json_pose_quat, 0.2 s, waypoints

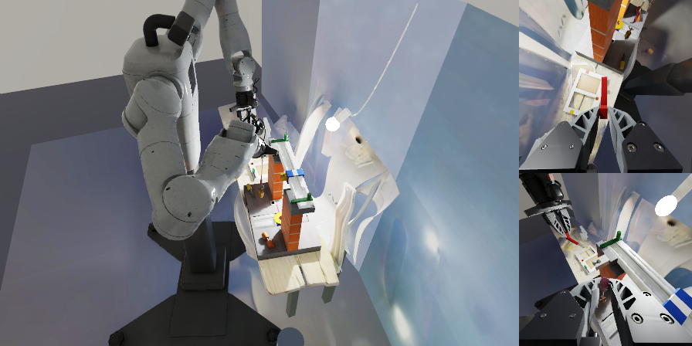R 276 -2 316, 28 66 -70, 92 -39 0, 15. L 213 275 231, 9 -30 -95, -82 -56 10, 11. Camera 272 -894 1058, -1 73 -69, 100 1 0
{"right": {"position": [0.276, -0.002, 0.316], "rotation": [0.213, -0.767, -0.512, -0.322], "gripper": 0.015}, "left": {"position": [0.213, 0.275, 0.231], "rotation": [0.116, 0.876, -0.455, 0.110], "gripper": 0.011}}

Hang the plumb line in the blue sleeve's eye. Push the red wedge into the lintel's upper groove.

{"right": {"position": [0.294, -0.040, 0.317], "rotation": [0.200, -0.784, -0.490, -0.326], "gripper": 0.000}, "left": {"position": [0.236, 0.225, 0.270], "rotation": [0.128, 0.857, -0.487, 0.110], "gripper": 0.000}}
